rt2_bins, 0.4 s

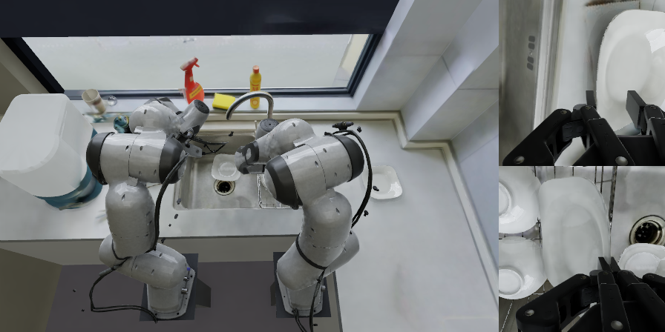R 437 -113 261, 1 5 -100, -1 100 5, 4. L 502 300 294, -10 55 -83, -13 82 56, 40. Camera -147 -45 1421, 46 -1 -89, -2 -100 1

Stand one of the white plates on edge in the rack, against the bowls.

0 128 128 125 128 128 128 255 128 128 128 128 128 128 140
